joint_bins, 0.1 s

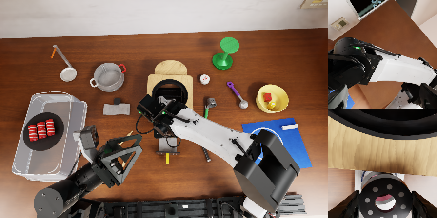R joints 47 109 76 -52 10 45, 273 -4 61, 19 -5 -98, 2 -100 5, 52. L joints -14 18 16 21 43 -72, 165 84 333, 49 -84 24, -55 -9 83, 70. Camera 67 26 796, 36 -1 -93, -4 -100 0

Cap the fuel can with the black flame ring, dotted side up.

128 130 128 129 128 128 29 128 128 128 128 128 128 187
